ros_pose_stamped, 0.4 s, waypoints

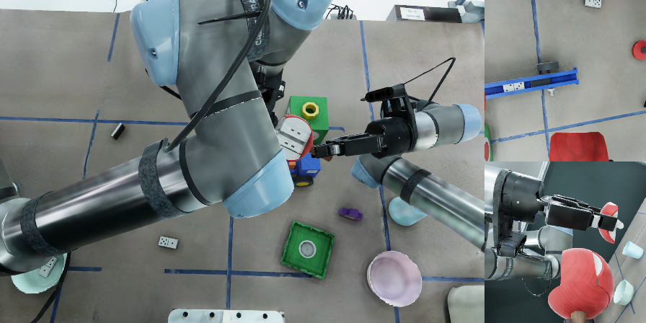R 416 -166 274, -26 96 9, 40 19 -90, 16. L 508 -6 290, 17 21 -96, 7 97 23, 52. Camera 195 -22 807, 35 0 -94, 2 -100 1
right_pose: {position: {x: 0.4157, y: -0.1660, z: 0.2743}, orientation: {x: -0.633, y: -0.236, z: -0.068, w: 0.735}}
right_gripper: {position: 0.0158}
left_pose: {position: {x: 0.5083, y: -0.0056, z: 0.2905}, orientation: {x: 0.043, y: 0.990, z: 0.112, w: 0.080}}
left_gripper: {position: 0.0520}

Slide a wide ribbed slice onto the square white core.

right_pose: {position: {x: 0.4157, y: -0.1660, z: 0.2742}, orientation: {x: -0.633, y: -0.235, z: -0.068, w: 0.734}}
right_gripper: {position: 0.0000}
left_pose: {position: {x: 0.4497, y: -0.0404, z: 0.3504}, orientation: {x: 0.170, y: 0.971, z: 0.148, w: 0.075}}
left_gripper: {position: 0.0113}
